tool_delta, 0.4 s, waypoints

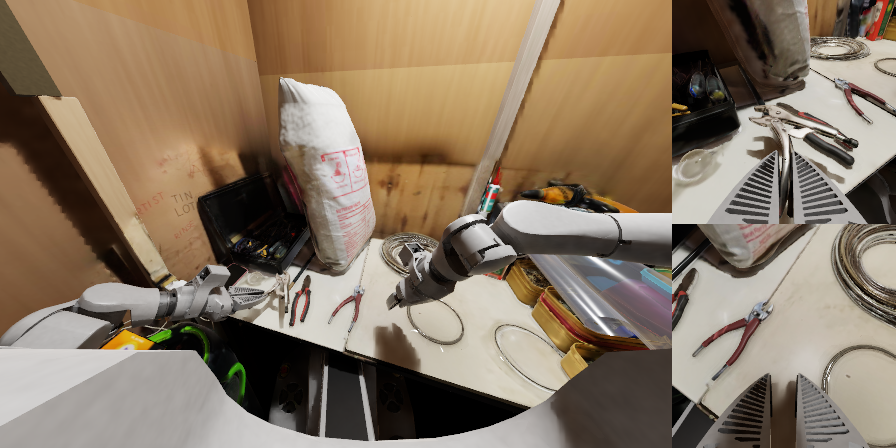R 180 492 367, -14 93 34, 97 6 24, 31. L -243 512 416, 54 60 59, 70 6 -71, 14. Base. Camera 587, 0 50 87, 100 0 0

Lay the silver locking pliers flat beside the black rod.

R518442517491497518501 L442473494508498494486 B500500500
